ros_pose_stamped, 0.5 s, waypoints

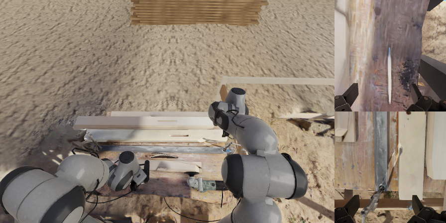R 558 -374 213, -1 0 -100, 100 2 -1, 88. L 283 163 49, 0 0 -100, -100 -6 0, 88. Camera -53 -33 1150, 63 1 -78, 3 -100 1
right_pose: {position: {x: 0.5579, y: -0.3743, z: 0.2128}, orientation: {x: -0.700, y: -0.714, z: 0.004, w: 0.001}}
right_gripper: {position: 0.0882}
left_pose: {position: {x: 0.2831, y: 0.1634, z: 0.0495}, orientation: {x: -0.726, y: 0.687, z: 0.001, w: 0.000}}
left_gripper: {position: 0.0882}

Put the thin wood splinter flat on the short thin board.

right_pose: {position: {x: 0.5573, y: -0.3745, z: 0.2137}, orientation: {x: -0.700, y: -0.714, z: 0.004, w: 0.001}}
left_pose: {position: {x: 0.2790, y: 0.1673, z: 0.0455}, orientation: {x: -0.726, y: 0.688, z: 0.001, w: 0.002}}
left_gripper: {position: 0.0878}
